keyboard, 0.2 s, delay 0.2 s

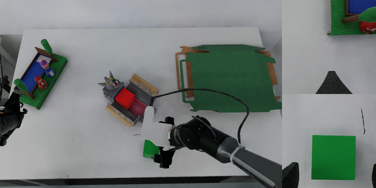R 40 773 181, -37 93 7, 15 -1 99, 75. L -363 690 251, -10 88 46, 33 -41 85, 0. Camera 850, -1 91 42, 100 1 0

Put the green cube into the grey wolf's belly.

R> a2 f5
